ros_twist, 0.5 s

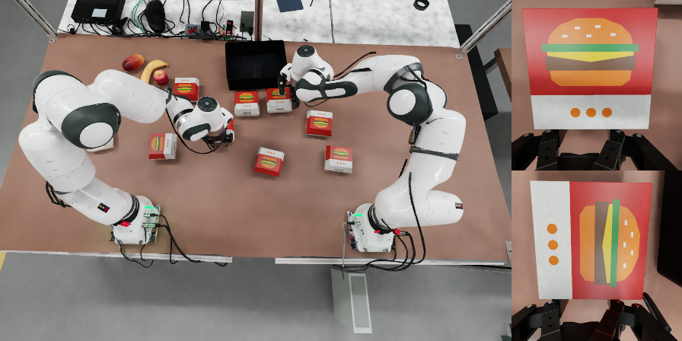R 592 -187 25, 1 0 -100, 99 11 1, 60. L 337 176 25, 0 0 -100, 10 -100 0, 59. Camera -143 -2 1133, 30 0 -95, 3 -100 1

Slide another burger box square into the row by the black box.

right_twist: {linear: {x: 0.024, y: -0.008, z: 0.000}, angular: {x: 0.01, y: -0.12, z: 0.00}}
right_gripper: {position: 0.060}
left_twist: {linear: {x: 0.061, y: -0.001, z: 0.002}, angular: {x: 0.00, y: 0.00, z: 0.04}}
left_gripper: {position: 0.059}
